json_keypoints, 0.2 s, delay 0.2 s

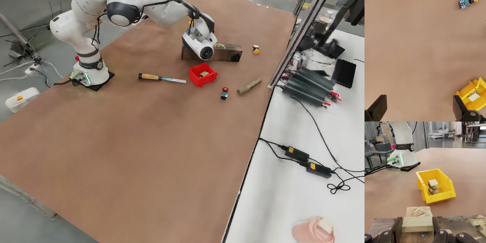R 433 -18 153, -46 82 -35, 88 47 -5, 43. L 572 504 452, -9 4 -99, -2 -100 -4, 87. Camera 848 -1162 870, -23 56 -80, 89 45 6
{"right": {"points": [487.6, -116.3, 194.9, 404.8, -33.3, 154.3, 460.4, -3.5, 150.8]}, "left": {"points": [582.9, 499.3, 571.4, 570.5, 450.3, 450.1, 573.0, 557.2, 453.9]}}

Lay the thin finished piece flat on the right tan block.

{"right": {"points": [492.3, -117.3, 180.5, 426.4, -23.1, 144.2, 447.1, -12.0, 143.1]}}
